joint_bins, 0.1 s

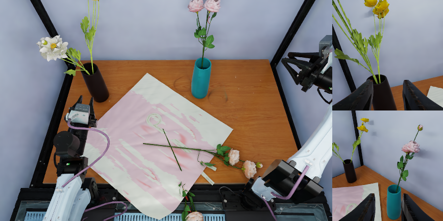R joints -42 79 105 -66 -82 -38, 291 -336 494, 73 68 -9, 68 -73 -1, 26. L joints 2 31 12 31 7 13, 282 298 300, 98 -8 21, -3 -97 -24, 30. Camera -173 -5 959, 53 2 -85, 2 -100 -2

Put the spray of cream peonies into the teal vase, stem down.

128 128 128 128 128 128 74 110 112 137 85 119 136 88
